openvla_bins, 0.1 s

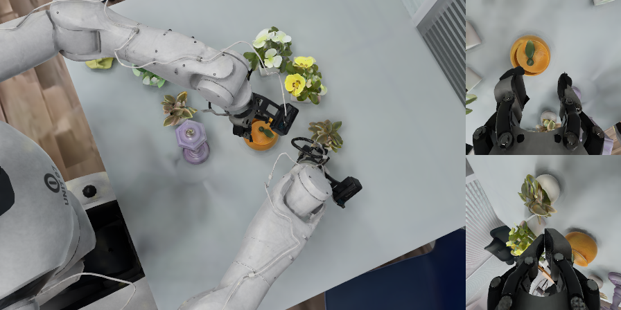R 206 -9 1100, 28 -36 89, -61 65 46, 0. L 52 -68 1094, 29 36 89, -44 87 -21, 46. Camera 1191, 0 -24 -97

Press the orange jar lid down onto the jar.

128 128 128 128 128 128 0 131 127 129 127 127 129 96
